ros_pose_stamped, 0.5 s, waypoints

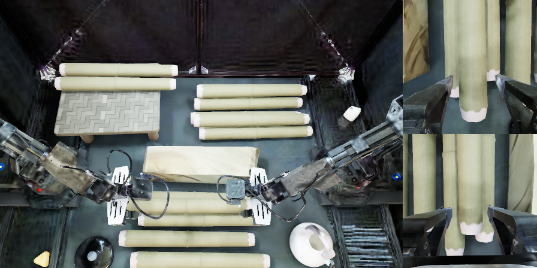R -104 -119 98, 1 41 -91, 100 -2 1, 48. L -101 176 103, -1 -44 -90, -100 0 1, 54. Camera -303 17 959, 44 -2 -90, -1 -100 2
right_pose: {position: {x: -0.1036, y: -0.1187, z: 0.0978}, orientation: {x: -0.699, y: -0.685, z: -0.150, w: 0.143}}
right_gripper: {position: 0.0483}
left_pose: {position: {x: -0.1010, y: 0.1763, z: 0.1031}, orientation: {x: 0.689, y: -0.690, z: 0.155, w: 0.160}}
left_gripper: {position: 0.0541}

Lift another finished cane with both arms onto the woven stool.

right_pose: {position: {x: -0.1036, y: -0.1186, z: 0.0598}, orientation: {x: -0.697, y: -0.686, z: -0.151, w: 0.143}}
left_pose: {position: {x: -0.1029, y: 0.1761, z: 0.0636}, orientation: {x: 0.687, y: -0.693, z: 0.152, w: 0.157}}
left_gripper: {position: 0.0538}
